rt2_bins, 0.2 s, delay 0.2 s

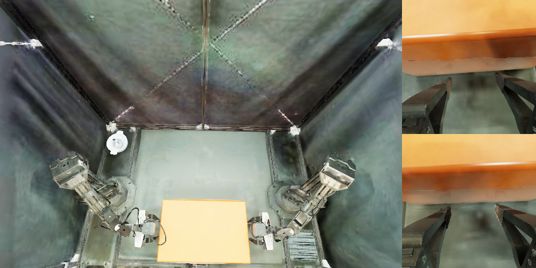R -160 -235 78, -2 66 -75, 100 2 0, 61. L -158 210 76, 0 -66 -75, -100 -1 1, 61. Camera -167 4 1136, 45 1 -90, 2 -100 1

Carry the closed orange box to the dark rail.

0 128 130 128 128 128 127 1 128 125 128 128 128 128 1
